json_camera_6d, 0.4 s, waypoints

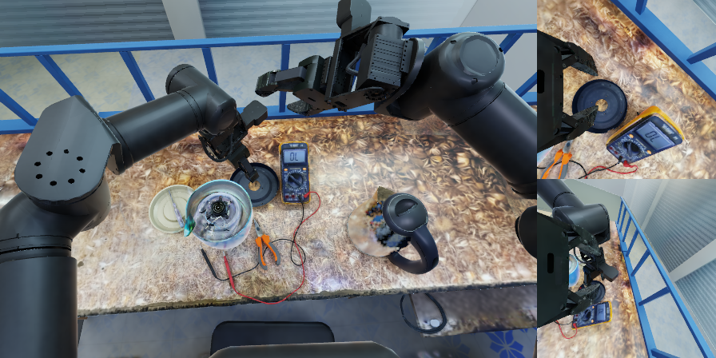R 9 -162 554, -55 -3 83, 81 22 54, 72. L -79 -23 803, 12 35 93, 72 61 -32, 72. Camera 747, 0 -47 -88
{"right": {"position": [0.009, -0.162, 0.554], "rotation": [0.203, -0.974, 0.095, 0.810, 0.222, 0.542], "gripper": 0.072}, "left": {"position": [-0.079, -0.023, 0.803], "rotation": [0.679, -0.710, 0.186, 0.725, 0.609, -0.323], "gripper": 0.072}}

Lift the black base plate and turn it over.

{"right": {"position": [-0.006, -0.169, 0.544], "rotation": [0.266, -0.925, 0.270, 0.515, 0.373, 0.772], "gripper": 0.072}, "left": {"position": [-0.079, -0.023, 0.803], "rotation": [0.679, -0.710, 0.186, 0.725, 0.608, -0.324], "gripper": 0.072}}
